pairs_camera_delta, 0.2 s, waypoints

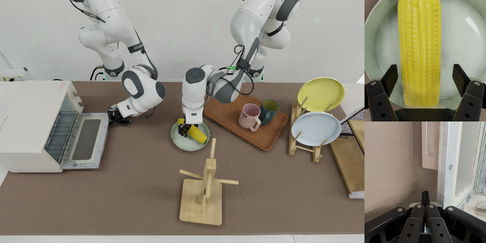R -345 4 1050, -75 39 53, -66 -44 -61, 0. L 38 43 1026, -2 59 81, -68 58 -45, 78. Camera 881, 2 -59 -81

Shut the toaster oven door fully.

R: position x=-18 y=-35 z=-49 rotation rx=+0.1 ry=+0.0 rz=+0.1 | L: position x=+3 y=-2 z=+1 rotation rx=-0.3 ry=-0.2 rz=+0.0 grip=-1
